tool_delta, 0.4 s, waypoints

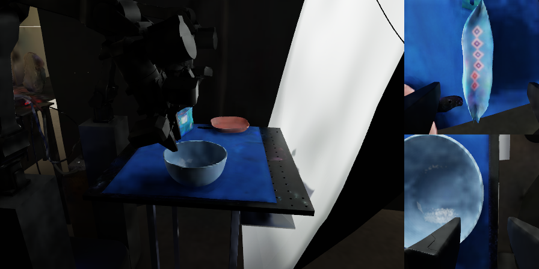R -54 211 504, 35 92 19, -10 24 -97, 34. L -65 215 926, -6 98 -20, -91 2 41, 64. Camera 354, 0 37 93, 100 0 0

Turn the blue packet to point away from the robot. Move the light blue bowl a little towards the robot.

R501501510500500500499 L502498514501500498501
